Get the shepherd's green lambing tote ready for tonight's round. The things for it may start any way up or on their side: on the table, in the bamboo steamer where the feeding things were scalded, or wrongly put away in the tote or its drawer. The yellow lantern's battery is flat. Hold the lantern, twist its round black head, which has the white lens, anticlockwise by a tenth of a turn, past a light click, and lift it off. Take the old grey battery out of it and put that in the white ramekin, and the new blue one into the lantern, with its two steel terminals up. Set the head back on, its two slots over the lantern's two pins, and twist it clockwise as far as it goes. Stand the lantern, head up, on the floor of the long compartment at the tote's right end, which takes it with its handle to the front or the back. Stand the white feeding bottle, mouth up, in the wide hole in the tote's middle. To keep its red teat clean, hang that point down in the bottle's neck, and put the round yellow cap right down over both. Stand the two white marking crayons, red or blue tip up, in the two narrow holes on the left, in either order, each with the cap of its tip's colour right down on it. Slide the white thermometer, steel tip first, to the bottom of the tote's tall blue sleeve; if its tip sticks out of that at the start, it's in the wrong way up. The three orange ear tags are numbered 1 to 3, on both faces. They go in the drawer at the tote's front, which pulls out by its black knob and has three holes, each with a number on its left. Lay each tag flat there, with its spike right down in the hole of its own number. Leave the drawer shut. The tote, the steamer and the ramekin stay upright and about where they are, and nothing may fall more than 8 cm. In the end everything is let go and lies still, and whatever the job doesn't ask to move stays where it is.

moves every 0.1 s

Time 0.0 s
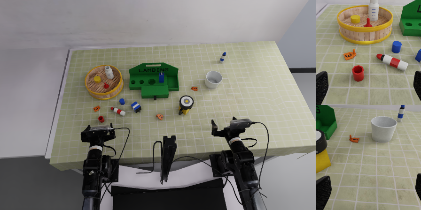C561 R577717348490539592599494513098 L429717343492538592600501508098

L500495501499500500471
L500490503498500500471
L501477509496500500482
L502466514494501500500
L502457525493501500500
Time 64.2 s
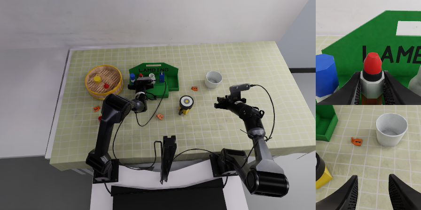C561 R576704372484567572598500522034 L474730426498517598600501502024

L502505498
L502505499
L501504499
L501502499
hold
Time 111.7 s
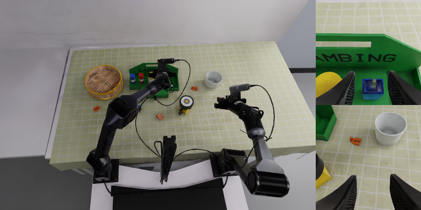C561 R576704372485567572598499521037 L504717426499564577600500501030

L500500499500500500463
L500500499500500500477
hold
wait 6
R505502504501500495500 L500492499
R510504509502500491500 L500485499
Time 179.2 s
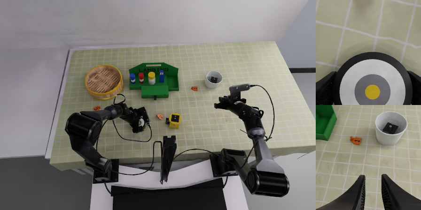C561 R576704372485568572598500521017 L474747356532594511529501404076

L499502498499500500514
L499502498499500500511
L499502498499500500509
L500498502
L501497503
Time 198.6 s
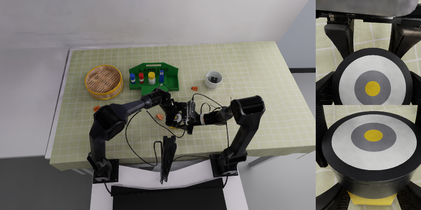C561 R523739355414550512513498599050 L522729354534594496489500401077

R501500502 L502500504498491499490
R501500502498503500490 L502500504497492499490
R501500502498503500490 L501500504498492499490
R501500502498502500490 L501500504498493499514
R500500503 L501500504498493499500
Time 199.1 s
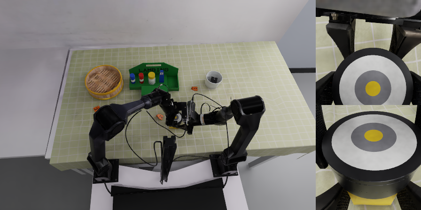C561 R523739355414550513514499599050 L522729356536593497499497400083

R500500503 L501499504499495499500
L499502495502510502492
R500500500503498499490 L498502492504516503490
R500500500503498499490 L498502493504515503493
R500501499502498499490 L498502495504513502500
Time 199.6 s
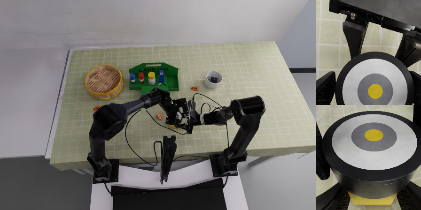C561 R523739356415550514517501599050 L523729357538593498507495400081

L497502496504511502500
L497502498503509502500
L497502498502507502500
L497502498501505501500
L498501499
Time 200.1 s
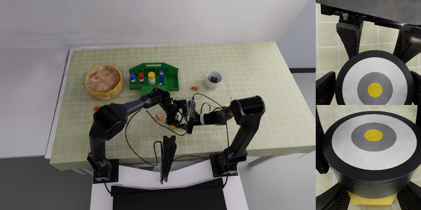C561 R523739356415550514516500599050 L523729356536593498498498400081

hold
hold
hold
hold
hold
L500501499499499500460
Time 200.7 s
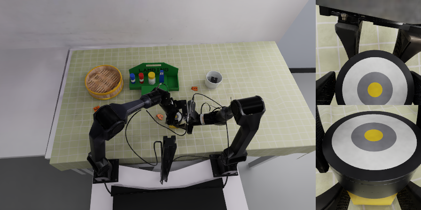C561 R523739356415551514516500599050 L523729356536593497497498400078

L500501499499499500460
L500501501500499500460
L500501501500500500460
L500501501500500500460
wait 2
L500501501500505500490
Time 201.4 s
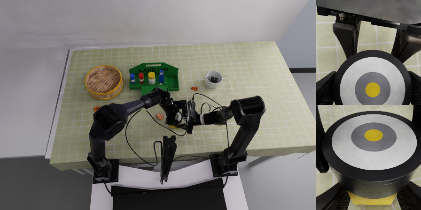C561 R523739356415551514516500599050 L523729356536593497497498400076

L500502501500511500490
L500502500500517501490
L500500500500500500490
L500500500500500500490
R500500499503498500490
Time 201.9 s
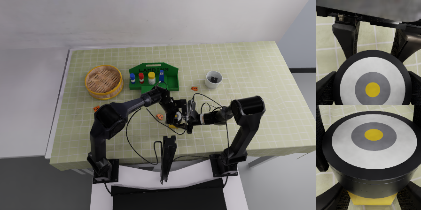C561 R523739356415550514517502598050 L523728356536593493494495400076

hold
hold
L500500500500492500490
L500500500500484500490
L500500500500484500490
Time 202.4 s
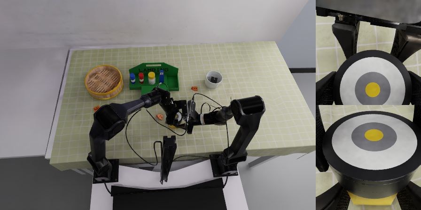C561 R523739356415550514515499599050 L523729356536593497497498400076

L500500501498486499490
L500499502497489499490
L500499502497490499490
L500500501497493499514
L500499501498494499505
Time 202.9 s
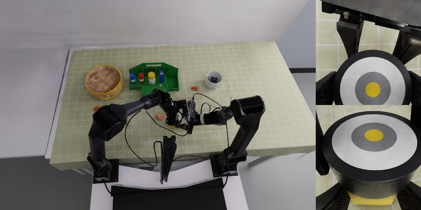C561 R523739356415550513515499599050 L522729356536593499506497400080

L500499501498495499500
L502498499
L503497500502502499500
L503497500502503499500
L503497500
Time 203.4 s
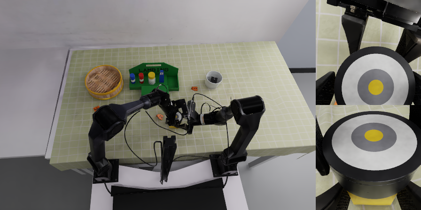C561 R523739356415550513515499599050 L522729356536593499510495401081

L502497501
L502498501
L501498501
L501498501
L501498501
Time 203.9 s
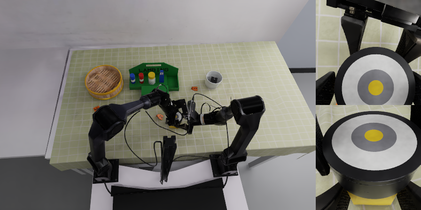C561 R523739356415550513515499599050 L522729356536593499509495400081

L501498501
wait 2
L501499500500499500460
L500499500500499500460
L500500501500499500460
L500500502500499500460
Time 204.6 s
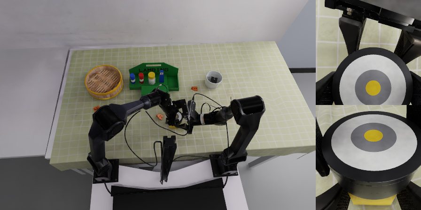C561 R523739356415550514516500599050 L522729356536593499508495400076

L500500501500500500460
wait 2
L500501501500506500490
L500501501500511500490
L500501500500517500490
L500501500500520500490
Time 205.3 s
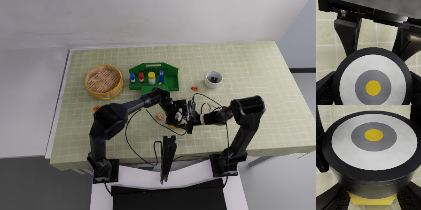C561 R523739356415550514517501599050 L522729356536593494498495400076

L501501499500522500490
L500500500500500500490
R500500498502497499490 L500500500500500500490
R499501497503497499490
R499500497502497499490
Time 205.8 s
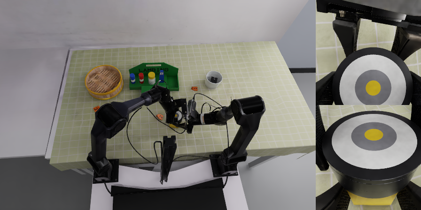C561 R523739357415550515518502598050 L522729357536593492495493400076

R499500497502498499490
R499500498 L500500499500492500490
R499501498 L500500499500484499490
R499500498 L500500500500485499490
L500499502499487499490
L501499502498490499490
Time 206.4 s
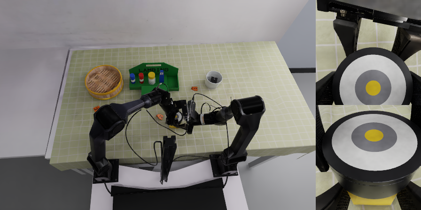C561 R523739356415550514515499599050 L522729356535593496500496400076

L501499503498491499490
L501499503497491498490
L501499503498492498490
L501499503498494499490
L501499502499495499490
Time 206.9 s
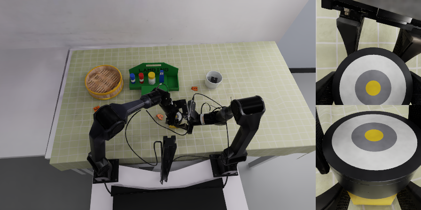C561 R523739356415550514516500599050 L522729356536593497505495400076

L501499502499496499514
L501499502499497499500
L501499502
R501500502497503501490 L500500499500502500492
R501500502497503501490 L499501499501504501491
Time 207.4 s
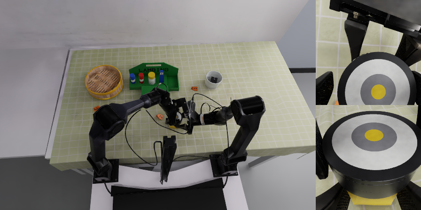C561 R523739356415550513514498599050 L523729356537593497511492401084

R501500502497503501490 L499501500501504501494
R501500502 L499501501502503500500
R501500502 L499501501
R501500502
L498501501
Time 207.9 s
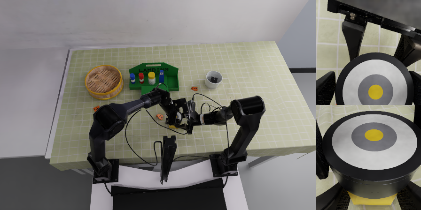C561 R523739356415551513515499599050 L523729356538593497509493401081

L498501501
hold
hold
hold
L498501500
L498501500
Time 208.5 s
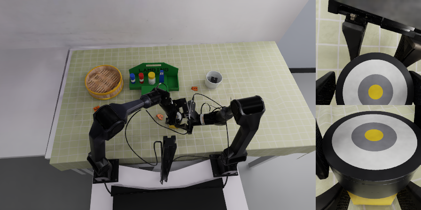C561 R523739356415550514515500599050 L523728356538592497508494401081

hold
hold
hold
L499501499499500501460
L499501499499500501460
L499501500500500501460
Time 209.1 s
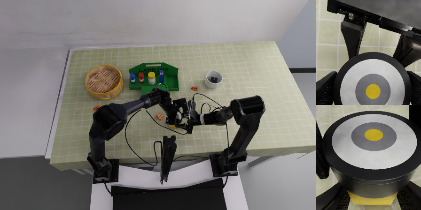C561 R523739356415550514517500599050 L523728356538592497508493401076

L499501500500500501460
L499501500500500501460
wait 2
L499502500500506501490
L499503500500512501490
L500502500500518501490
L500502499500521501490
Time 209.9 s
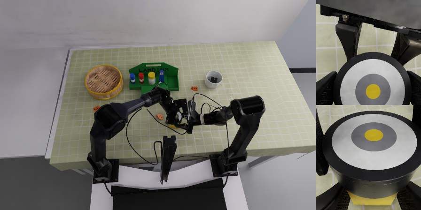C561 R523739356415550515517501598050 L523728356537593493499493400076

L500502499500523500490
R499500498502498499490 L500500500500500500490
R499500497502497499490 L500500500500500500490
R499501496503496499490
R499500497502497499490
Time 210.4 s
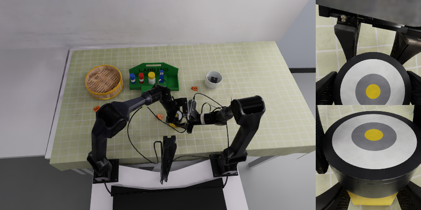C561 R523739357415550516519502598050 L524728357537592491495492400076

R499500497502497499490
R499500497502497499490 L499500500499492500490
R499500497502497499490 L499500500499483500490
R499500497502497499490 L499500500499484500490
R499500498 L499500502499487499490
L499500504498490499490
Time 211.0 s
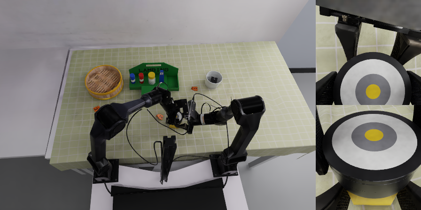C561 R523739356415550514516500599050 L523728356536593495501494400076

L499500504498491499490
L500500504498492499490
L500500504498493499490
L500500504499494499490
L500500504499494499490
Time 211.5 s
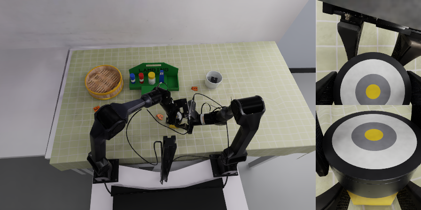C561 R523739356415550514516500599050 L523728356537593495504493400076

L500500504499494499514
L500500504499494499500
L500500504499495499500
L501499500500499499492
L502499499500501499491
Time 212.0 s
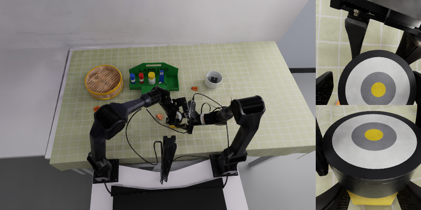C561 R523739356415550514515499599050 L523729357537593496510492401085

L502499500500501499494
L502499502
L502499502
L502499502
L502499502
L502499502
L502499502
L502499502
L502499502
L502499502
L501499502
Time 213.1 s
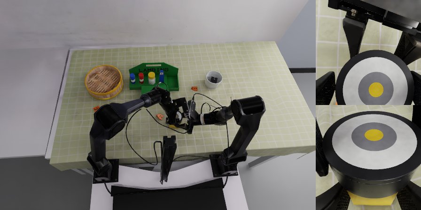C561 R523739356415550514516499599050 L523729356537593496509492401082

L501499501
L501499501
hold
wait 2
L501499501501500499460
L501500501501500499460
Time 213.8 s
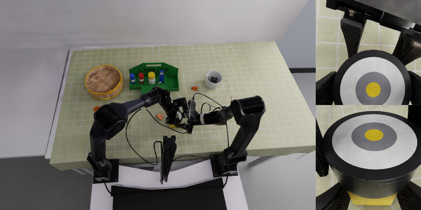C561 R523739356415550514517500599050 L523729356537593495509491401077

L501500502501499499460
L501500502501499499460
L501500502501500499460
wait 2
L501501502501504500490
L501501502501509500490
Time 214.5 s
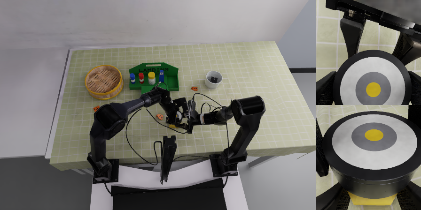C561 R523739356415550515517500599050 L523729356537593494507491401077

L501501501501515500490
L502501501501519500490
L502501500501521500490
R499500498 L500500500500500500490
R499500496502497499490 L500500500500500500490
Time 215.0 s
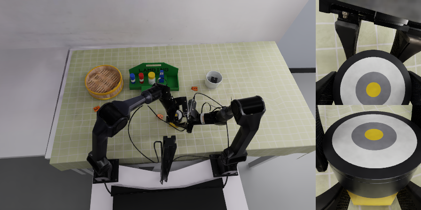C561 R523739358415550516520502598050 L523728357537592489496489401077

R499500496503496499490
R498500496502496499490
R498500496502497500490
R499501496502497499490 L499500500500492500490
R499501496502496499490 L498500500500483500490
R498500496502497500490 L499500500500484500490
R498500497 L499500501499487500490
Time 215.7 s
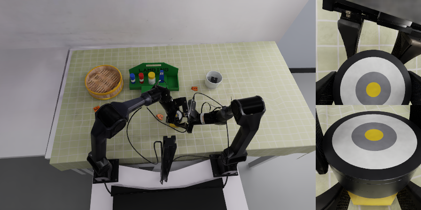C561 R523739357415551515518500598050 L523729357537593493504491400077

R499500497 L499500501499492500490
R499500497 L499500501499494500490
R498500497 L499500501499494500490
R498500497 L499500501499494500490
R499500497 L499499501499494499490
